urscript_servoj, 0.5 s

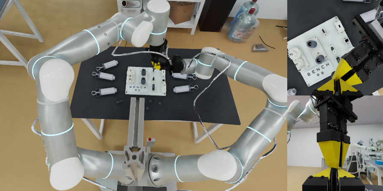R joints -6 -43 14 90 50 24 -115, 569 -53 244, -17 97 16, 98 17 -1, 6. L joints -39 -56 16 70 25 9 -8, 567 -43 271, -1 0 -100, -50 -87 0, 5. Camera -95 20 1034, 49 0 -87, 4 -100 3
servoj([-0.1026, -0.7549, 0.2506, 1.5652, 0.8748, 0.4258, -2.0152]) # right
rq_move(236) # right
servoj([-0.6876, -0.9754, 0.2764, 1.2241, 0.4324, 0.1491, -0.1471]) # left
rq_move(240) # left

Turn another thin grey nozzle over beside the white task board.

servoj([-0.1027, -0.7549, 0.2508, 1.5651, 0.8769, 0.4258, -2.0152]) # right
rq_move(151) # right
servoj([-0.6872, -0.9756, 0.2764, 1.2262, 0.4320, 0.1515, -0.1473]) # left
rq_move(255) # left
